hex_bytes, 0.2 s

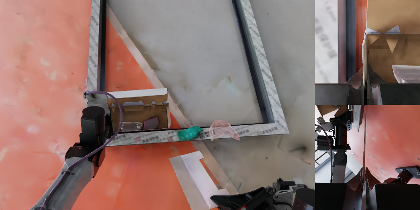R 140 564 -7, -50 67 54, 19 70 -69, 2. L -182 761 243, -5 67 74, 100 -1 8, 2. Camera 810, 0 93 38, 100 0 0

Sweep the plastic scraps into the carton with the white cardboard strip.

88387381F7FF82983BFFF89096680C7F58227F4FE7
